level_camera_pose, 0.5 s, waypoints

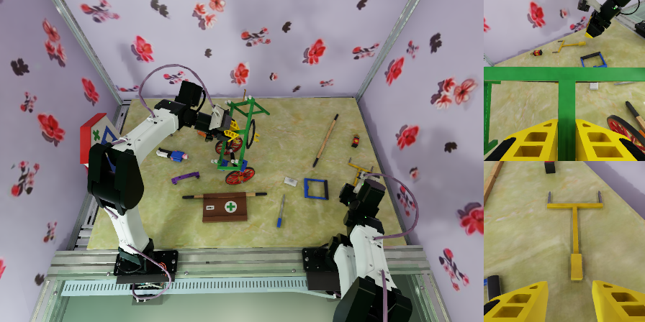R 402 783 334, 34 63 70, 90 0 -44, 36. L -21 619 469, 92 38 -7, -20 30 -93, 12. Camera 847, 0 86 50, 100 0 0
R600696334534563570590500456036 L495655367592538493480530407012

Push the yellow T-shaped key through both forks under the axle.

R601699331534567566589500454036 L495655367592538493481530407000
